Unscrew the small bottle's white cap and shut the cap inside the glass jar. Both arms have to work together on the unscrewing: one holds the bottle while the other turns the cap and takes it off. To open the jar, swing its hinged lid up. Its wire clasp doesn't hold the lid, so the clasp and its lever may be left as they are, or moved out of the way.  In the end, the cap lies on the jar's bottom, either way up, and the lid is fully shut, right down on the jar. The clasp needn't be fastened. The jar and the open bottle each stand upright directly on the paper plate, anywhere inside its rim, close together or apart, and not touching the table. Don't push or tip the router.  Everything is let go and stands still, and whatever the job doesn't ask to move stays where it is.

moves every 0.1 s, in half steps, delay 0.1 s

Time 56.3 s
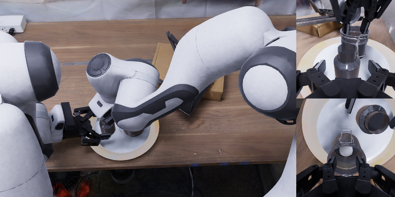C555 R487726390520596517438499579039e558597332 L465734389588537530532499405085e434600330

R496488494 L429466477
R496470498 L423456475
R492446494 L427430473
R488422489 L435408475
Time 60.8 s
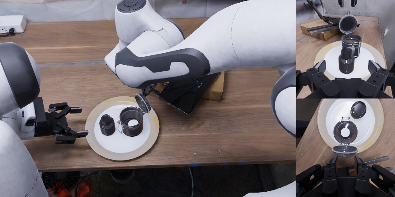C555 R496697399504600504440499580034e566586316 L449720383588538530532499405085e431592318

R533546524494496508500
R512574509496498506500
R498576498
R483562485
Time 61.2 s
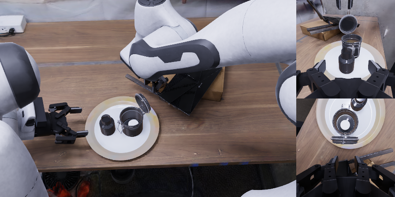C555 R502703403499600501439498579034e569588319 L449720383588538530532499405085e431592318

R469540477
R453520466
R444510459
R442514455504500494500
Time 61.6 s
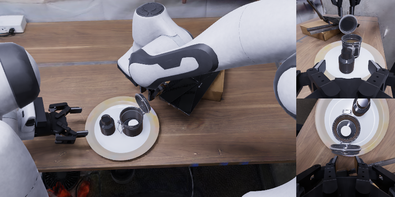C555 R496707399497600499438499579034e569589323 L449720383588538530532499405085e431592318

R444522453504500494500
R450534458504500496500
R458542464
R469544475
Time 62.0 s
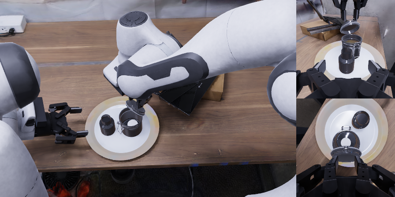C555 R489709393498600500438499578034e566589323 L449720383588538530532499405085e431592318

R479546483
R486544489
R488542493
R490538494
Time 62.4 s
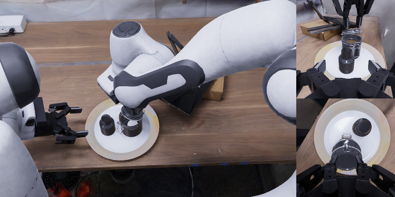C555 R485714390498600500438499578034e565591325 L449720383588538530532499405085e431592318

R492530496
R494528498
R496526498
R496528498
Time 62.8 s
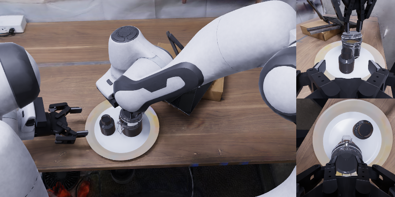C555 R484716389498600500438499578034e564592327 L449720383588538530532499405085e431592318

R496530498
R496526498
R498522500
R500516500
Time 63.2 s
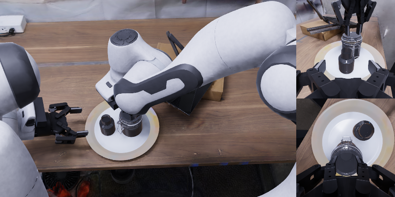C555 R483719389498600500438499578034e564593328 L449720383588537530532499405085e431592318

R500514502
R500512502
R500512502
R500510500
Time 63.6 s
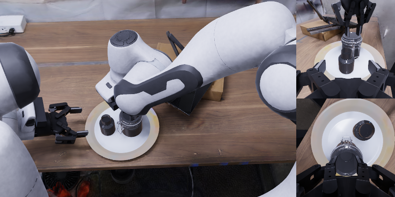C555 R483719389498600500438499578034e564594329 L449720383588537530532499405085e431592318

R498508500
R500508500
R500508500
R500508500
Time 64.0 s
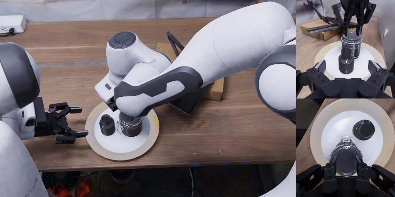C555 R483719389499600501438498579034e564593329 L449720383588537530532499405085e431592318

R500508500
R500508500
R500508500
R500508500
R500508500
R500508500
R500486500
R500464500
R500426498498500500525
R502390498498500498525
R508360496498500496540
R514344497500498496540
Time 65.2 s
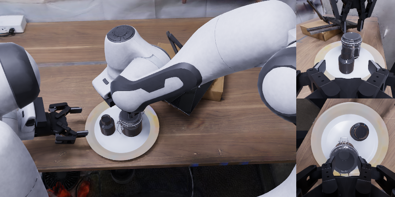C555 R481712390497600501440498580050e564592326 L449720383588537530532499405085e431592318

R516382493500496496531
R521426489498496496522
R521466485496496496514
R517490483494496496505
